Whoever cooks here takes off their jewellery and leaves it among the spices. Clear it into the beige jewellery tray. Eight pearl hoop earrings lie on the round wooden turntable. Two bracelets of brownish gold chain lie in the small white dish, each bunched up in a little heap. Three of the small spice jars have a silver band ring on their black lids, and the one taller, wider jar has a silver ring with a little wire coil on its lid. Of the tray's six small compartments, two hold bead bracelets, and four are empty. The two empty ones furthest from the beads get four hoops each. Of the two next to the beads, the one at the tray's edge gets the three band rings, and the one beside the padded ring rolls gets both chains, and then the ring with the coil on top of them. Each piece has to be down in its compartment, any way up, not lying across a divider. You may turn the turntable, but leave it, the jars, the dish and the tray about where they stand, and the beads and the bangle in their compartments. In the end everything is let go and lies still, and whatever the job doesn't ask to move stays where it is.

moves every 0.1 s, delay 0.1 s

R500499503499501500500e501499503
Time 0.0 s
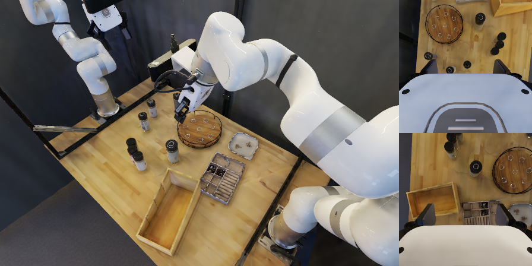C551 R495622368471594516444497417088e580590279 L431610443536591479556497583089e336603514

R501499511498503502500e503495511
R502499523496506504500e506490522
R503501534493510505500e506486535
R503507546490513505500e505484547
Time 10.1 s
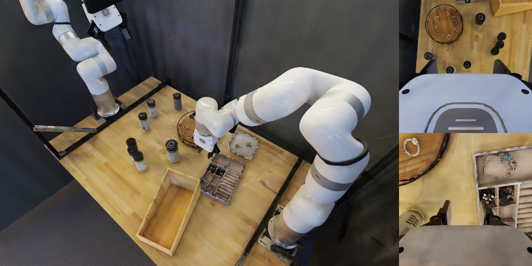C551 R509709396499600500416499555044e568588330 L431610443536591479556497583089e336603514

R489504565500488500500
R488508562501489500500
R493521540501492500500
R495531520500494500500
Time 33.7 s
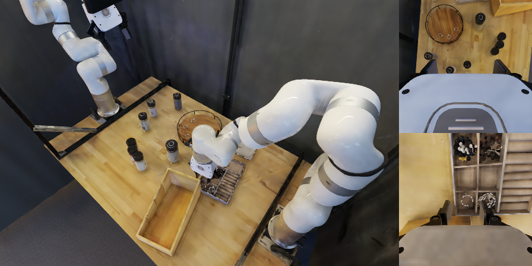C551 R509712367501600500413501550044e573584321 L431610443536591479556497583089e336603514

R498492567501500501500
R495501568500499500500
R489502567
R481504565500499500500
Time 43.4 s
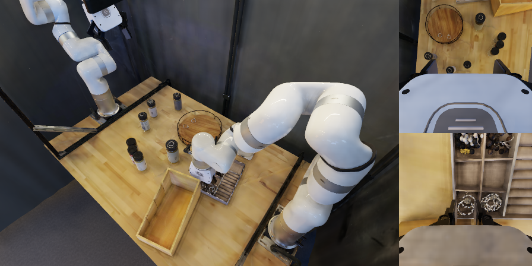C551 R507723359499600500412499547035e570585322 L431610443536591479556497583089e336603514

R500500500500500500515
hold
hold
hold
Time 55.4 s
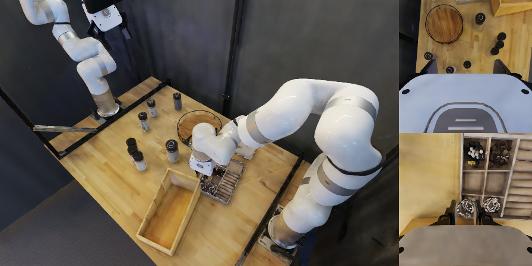C551 R507717362498600501412498548026e573584320 L431610443536591479556497583089e336603514

R502520490
R502512498499500499520
R502505498499500499520
R500501500500500500515
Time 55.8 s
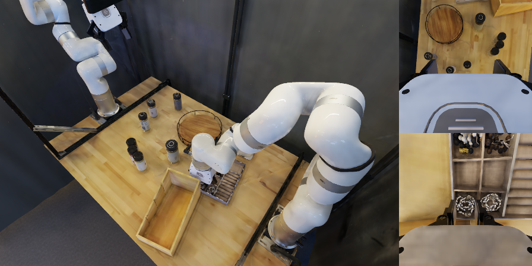C551 R507722359500600500412500547041e570585322 L431610443536591479556497583089e336603514

hold
hold
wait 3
R501490501
R502479502
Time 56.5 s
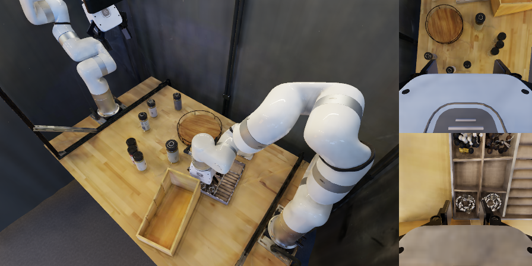C551 R508722359500600500412501547044e571585321 L431610443536591479556497583089e336603514

R514482517
R527490530
R542499539
R545501543
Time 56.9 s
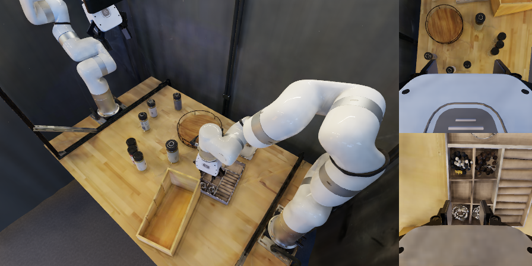C551 R517717369499600500411499545044e577584319 L431610443536591479556497583089e336603514

R548503544
R548503544
R548504545
R547503546
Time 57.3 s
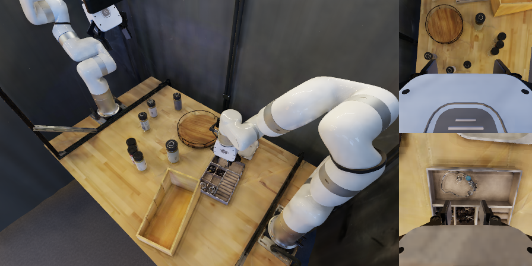C551 R537718388499600500411499545044e578584323 L431610443536591479556497583089e336603514

R548503545
R548503545
R546503543
R544503542
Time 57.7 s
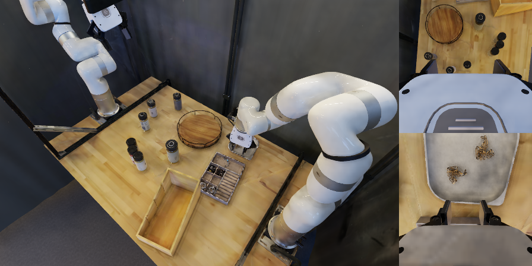C551 R556719406499600500411499546044e577586331 L431610443536591479556497583089e336603514

R535509534
R527515526
R514518513
R505517505
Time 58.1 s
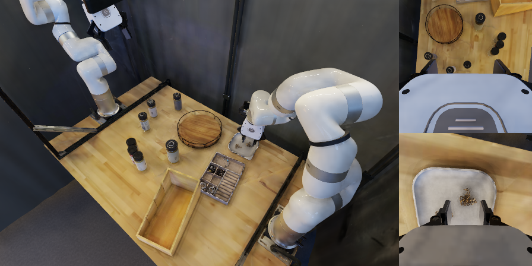C551 R567724417499600500412499547044e575589339 L431610443536591479556497583089e336603514

R500510500
R500503499
hold
hold
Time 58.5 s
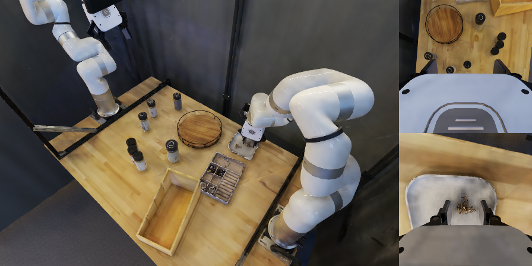C551 R567726417500600500412500547044e574591342 L431610443536591479556497583089e336603514

R500501501500499500500
R500502501
R499503501
R499503500
R500503500
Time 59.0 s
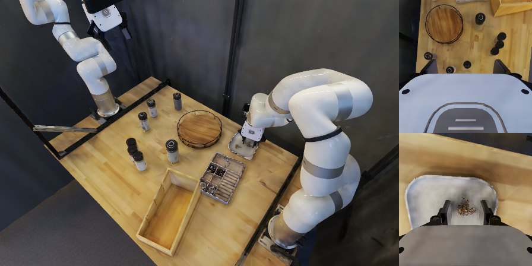C551 R567727417500600500411500546044e573591343 L431610443536591479556497583089e336603514

R500503500
R500502500
R500502500
hold
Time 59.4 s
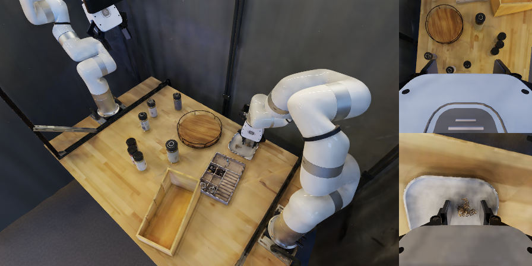C551 R567728417500600500411499546044e573591344 L431610443536591479556497583089e336603514

R500500500
hold
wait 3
R500500500500500500474
R500499500500500500474
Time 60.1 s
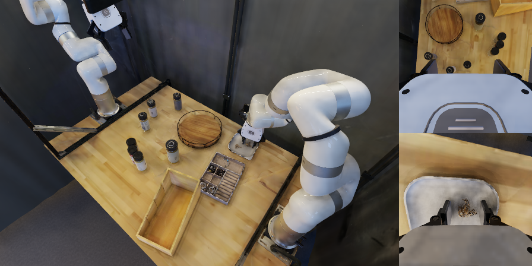C551 R567728418500600500411499546037e573591344 L431610443536591479556497583089e336603514

R500499500500500500481
R500499500500500500492
R500500500500500500492
R500500500500500500492
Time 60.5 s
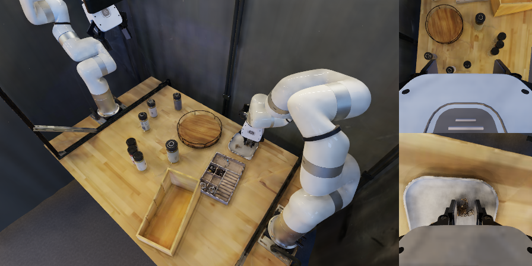C551 R567728417500600500412500547027e574590341 L431610443536591479556497583089e336603514

R495490494
R489480488
R474477473
R463479458
R456485448
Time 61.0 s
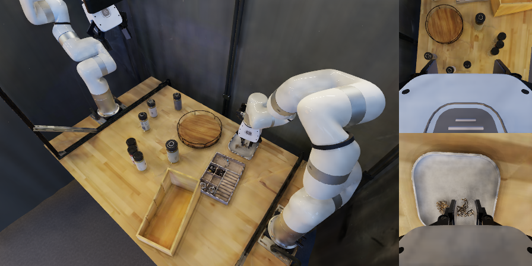C551 R558720406500600500412500548027e577587332 L431610443536591479556497583089e336603514

R454488448
R454491446
R454492446
R455495448500499500490
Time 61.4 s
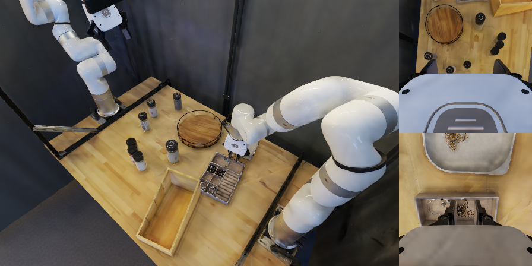C551 R540716385500600500413500549027e581583320 L431610443536591479556497583089e336603514

R456498449
R463505457
R470512465
R484516478
